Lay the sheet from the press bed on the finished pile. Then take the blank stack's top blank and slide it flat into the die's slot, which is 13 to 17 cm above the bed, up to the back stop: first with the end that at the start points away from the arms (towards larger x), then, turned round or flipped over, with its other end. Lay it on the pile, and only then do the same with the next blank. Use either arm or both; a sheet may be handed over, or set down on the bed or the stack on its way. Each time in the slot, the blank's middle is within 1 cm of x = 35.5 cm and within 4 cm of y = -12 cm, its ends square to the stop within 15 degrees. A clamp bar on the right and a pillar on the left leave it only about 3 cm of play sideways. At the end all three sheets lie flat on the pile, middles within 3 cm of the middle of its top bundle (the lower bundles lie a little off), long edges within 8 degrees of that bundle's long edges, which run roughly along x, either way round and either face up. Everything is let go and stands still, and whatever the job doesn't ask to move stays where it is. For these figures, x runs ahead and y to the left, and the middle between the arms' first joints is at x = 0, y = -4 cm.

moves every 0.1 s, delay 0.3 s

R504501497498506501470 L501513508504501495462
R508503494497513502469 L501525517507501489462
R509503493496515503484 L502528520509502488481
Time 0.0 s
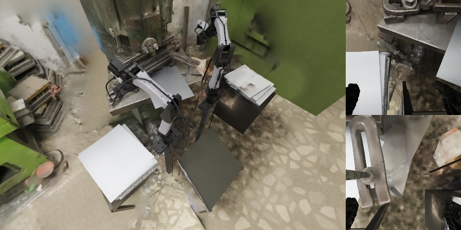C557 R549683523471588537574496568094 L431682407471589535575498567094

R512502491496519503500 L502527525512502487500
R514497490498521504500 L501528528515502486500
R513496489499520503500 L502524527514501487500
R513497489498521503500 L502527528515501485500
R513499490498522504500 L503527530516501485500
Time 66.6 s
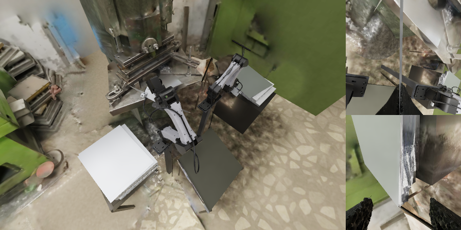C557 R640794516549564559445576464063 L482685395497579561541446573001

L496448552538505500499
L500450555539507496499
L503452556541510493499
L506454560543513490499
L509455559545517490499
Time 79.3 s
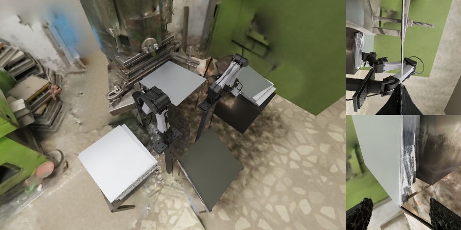C557 R640794516549564559445576464063 L476717443569499573494400503001

L482499518503501503499
L485501515501501501499
L487501513
L486500515501502501499
L486499514
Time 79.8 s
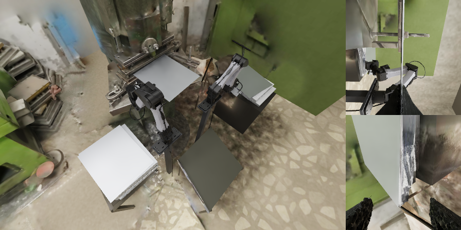C557 R640794516549564559445576464063 L466715453570498572500400498001

L489499511502502502499
L491499509502502502499
L493500507502502502499
L493500507502502501499
L493499507502502502499
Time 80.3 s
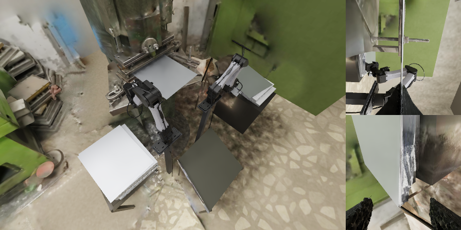C557 R640794516549564559445576464063 L462716458570498571499400499001

L492499508502502502499
L494498506503501502499
L495498505503501502499
L496499504503500503499
L496498504503500503499
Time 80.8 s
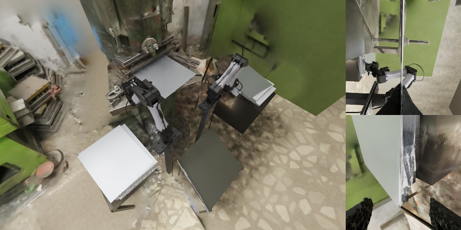C557 R640794516549564559445576464063 L460716460571498570498400500001

L496496504503500503499
L496496504503500503499
L496496504503500503499
L496496504503500503499
L496496504503500503499
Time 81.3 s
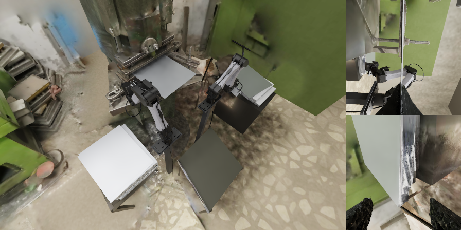C557 R640794516549564559445576464063 L460717460571498570497400500001

L496496504504500503499
L496496504504500503499
L496496504504500503499
L496496504504500503499
L496496504504500503499
